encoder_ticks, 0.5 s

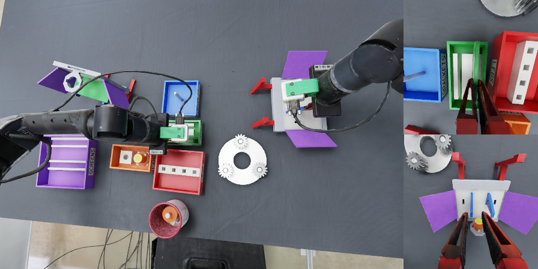R joints 31 123 -82 2 -74 -52, 447 -359 123, -2 21 -98, 100 3 -1, 22. L joints -19 163 -75 25 74 2, 377 -4 53, 1 -27 -96, -100 3 -2, 6. Camera 297 -210 676, 13 19 -97, 1 -98 -19
2402,3449,1116,2072,1202,1454,22,1836,3904,1197,2330,2891,2073,6

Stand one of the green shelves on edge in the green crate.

2402,3449,1116,2072,1202,1454,22,1839,3910,1168,2309,2881,2098,0
